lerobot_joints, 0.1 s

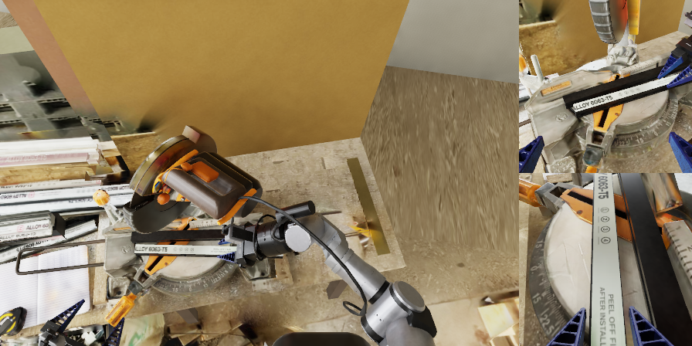R joints -65 -18 42 -65 -88 56 -142, 438 172 114, 3 85 -53, 100 -3 0, 37. L joints 85 57 48 -124 10 -42 31, 243 416 269, 90 -37 -25, -38 -92 0, 103. Camera 67 56 1196, 50 0 -87, -1 -100 -1
{"right_j1.pos": -64.5, "right_j2.pos": -17.8, "right_j3.pos": 41.7, "right_j4.pos": -65.4, "right_j5.pos": -87.9, "right_j6.pos": 55.8, "right_j7.pos": -142.2, "right_grip.pos": 36, "left_j1.pos": 85.0, "left_j2.pos": 57.5, "left_j3.pos": 48.2, "left_j4.pos": -123.7, "left_j5.pos": 10.1, "left_j6.pos": -41.7, "left_j7.pos": 31.2, "left_grip.pos": 100}

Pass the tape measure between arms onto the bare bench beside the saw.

{"right_j1.pos": -61.9, "right_j2.pos": -23.3, "right_j3.pos": 40.3, "right_j4.pos": -72.1, "right_j5.pos": -89.3, "right_j6.pos": 58.0, "right_j7.pos": -141.3, "right_grip.pos": 36, "left_j1.pos": 85.0, "left_j2.pos": 57.5, "left_j3.pos": 48.2, "left_j4.pos": -123.7, "left_j5.pos": 10.1, "left_j6.pos": -41.7, "left_j7.pos": 31.2, "left_grip.pos": 99}
